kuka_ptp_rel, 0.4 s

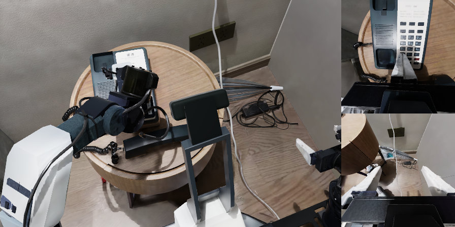R joints 0 5 -1 1 1 2, 140 -329 25, 87 1 -50, -2 -100 -4, 101. L joints -53 99 -88 29 39 -23, 367 79 62, 55 -10 -83, -18 -98 -1, 0. Camera -44 127 877, 40 -15 -91, -35 -94 0

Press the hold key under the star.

L: PTP_REL {A1 0.64, A2 -0.44, A3 4.75, A4 -4.79, A5 -0.47, A6 0.50}
